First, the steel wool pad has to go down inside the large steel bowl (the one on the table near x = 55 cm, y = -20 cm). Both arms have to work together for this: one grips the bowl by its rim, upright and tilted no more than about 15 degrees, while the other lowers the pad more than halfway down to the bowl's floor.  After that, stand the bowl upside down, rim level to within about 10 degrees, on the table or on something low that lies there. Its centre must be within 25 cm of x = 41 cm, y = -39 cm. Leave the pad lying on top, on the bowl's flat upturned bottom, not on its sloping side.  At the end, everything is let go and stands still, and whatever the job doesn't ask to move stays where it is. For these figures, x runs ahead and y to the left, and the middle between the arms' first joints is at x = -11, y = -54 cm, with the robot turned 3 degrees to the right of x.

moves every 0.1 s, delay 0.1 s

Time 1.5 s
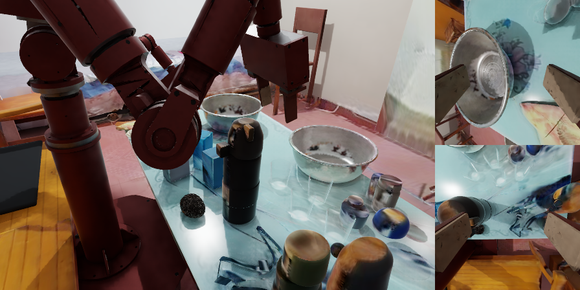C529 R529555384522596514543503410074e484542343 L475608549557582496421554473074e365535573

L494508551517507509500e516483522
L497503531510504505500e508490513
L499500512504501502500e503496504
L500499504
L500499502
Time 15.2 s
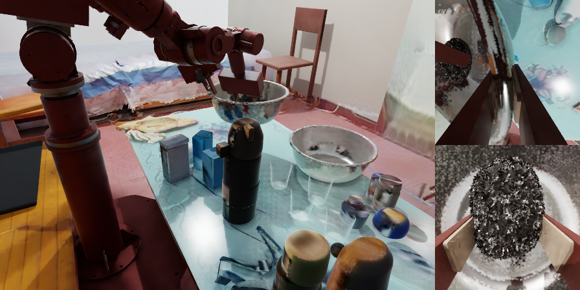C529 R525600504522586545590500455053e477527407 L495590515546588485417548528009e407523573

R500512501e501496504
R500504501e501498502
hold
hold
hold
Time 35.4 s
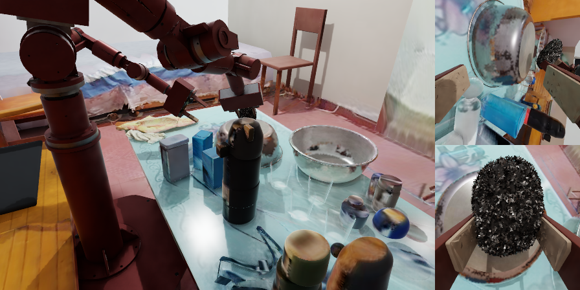C529 R527610505526581553596477488051e479530403 L483614525582550473547413485074e359545550

R499506501
R500503501
R500503500
R500505500
R500505500
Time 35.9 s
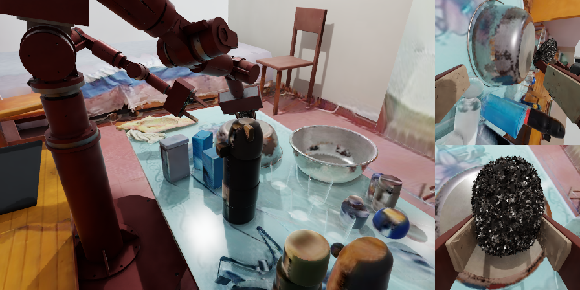C529 R527612505526581553596477488051e479529405 L483614525583550473547413485074e359545550

R500503501
R500503501
R500503501
R499503500
R499502500
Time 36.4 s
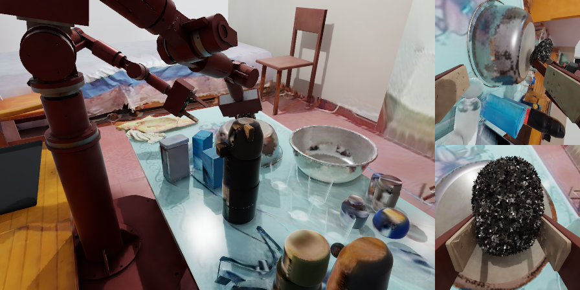C529 R526614505526581553596477488051e479528406 L483614525582550473547413485074e359545550

R500502500
R500502500
R500501501
R500502501
R501502501
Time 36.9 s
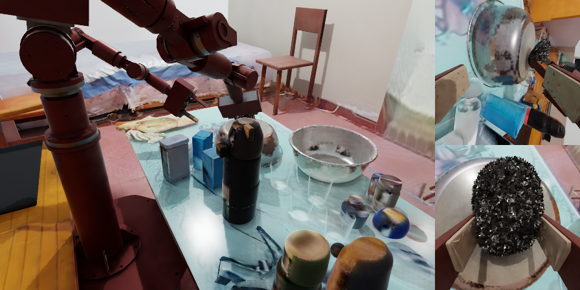C529 R526616505526581553596477488051e478527407 L483614525582550473547413485074e359545550

R501502500
R500502500
hold
R500501500
R500502500
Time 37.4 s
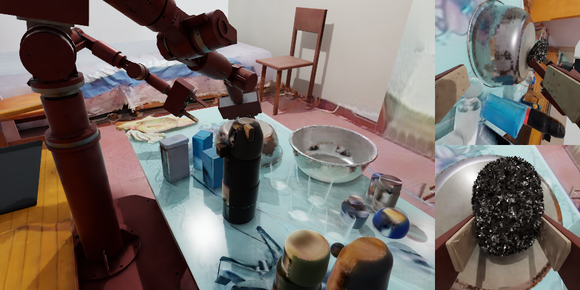C529 R526617505526581553596477488051e478526408 L483614525582550473547413485074e359545550

R500502500
R500501500
R500501500e500496504
Re500496504
hold
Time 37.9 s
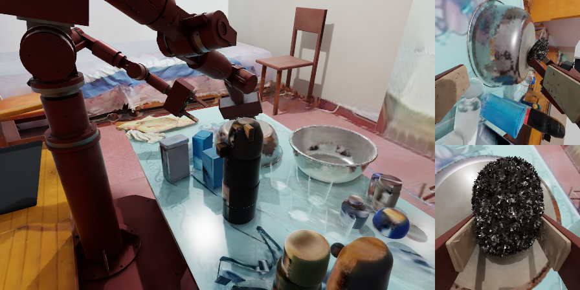C529 R527617505527580553596476488051e478525410 L483614525582550473547413485074e359545550

hold
hold
R500500500500499500524
R500500500500499500524
R500500500500500500515
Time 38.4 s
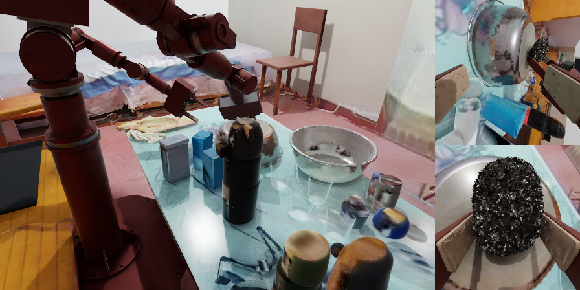C529 R527617505526580553596476489075e478525409 L483614525582550473547413485074e359545550

hold
hold
hold
R499494498
R498489495
R498490493
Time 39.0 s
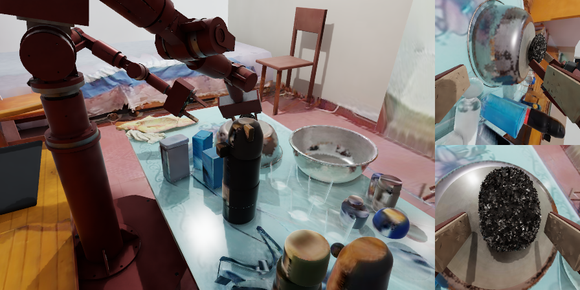C529 R526614505526580554596476489075e477528407 L483614525582550473547413485074e359545550

R497490493
R497488494
R498488494
R497489494
R497489494
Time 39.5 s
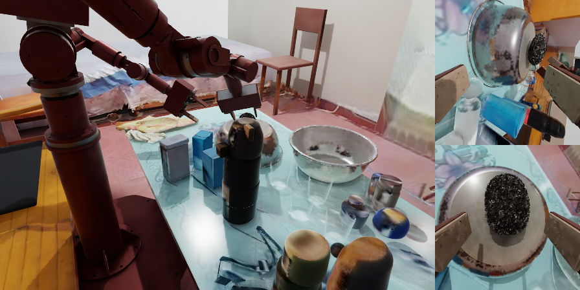C529 R525607502526580553596476489075e475534400 L483614525582550473547413485074e359545550

R498494497
R499494496
R498489495
R497488494
R497489494
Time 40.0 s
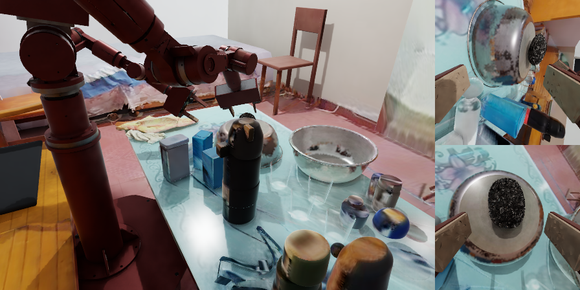C529 R523602499526580553596476489075e474537396 L483614525582550473547413485074e359545550

R497489494e505504490
R497488494e506504490
R498489493
R498489494
R498493496
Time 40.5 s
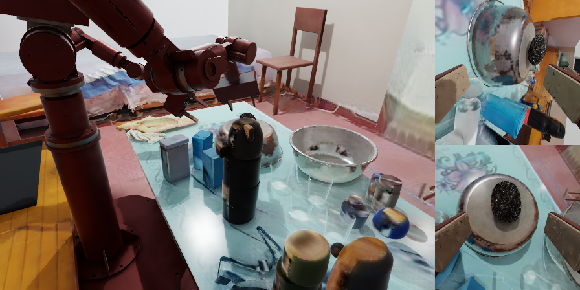C529 R522596496526580553596476489075e474539392 L483614525582550473547413485074e359545550

R499497498
hold
hold
hold
hold
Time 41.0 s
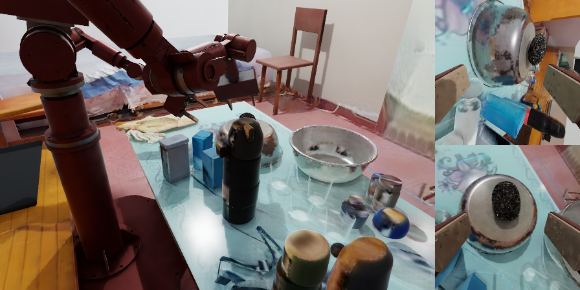C529 R521595495526580553596476489075e474539391 L483614525582550473547413485074e359545550

hold
hold
hold
hold
hold
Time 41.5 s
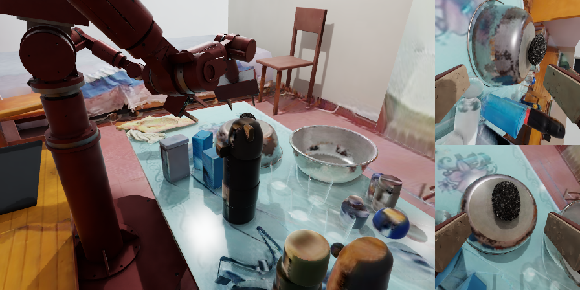C529 R521595495526580553596476489075e474539391 L483614525582550473547413485074e359545550

hold
hold
hold
hold
hold
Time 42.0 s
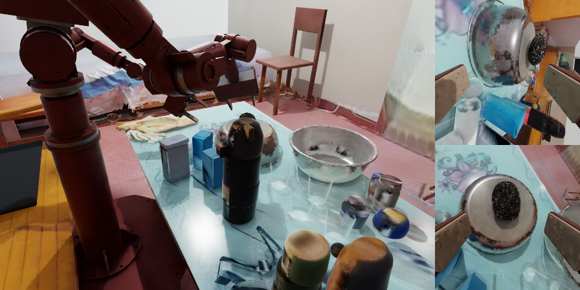C529 R521595495526580553596476489075e474539391 L483614525582550473547413485074e359545550

done
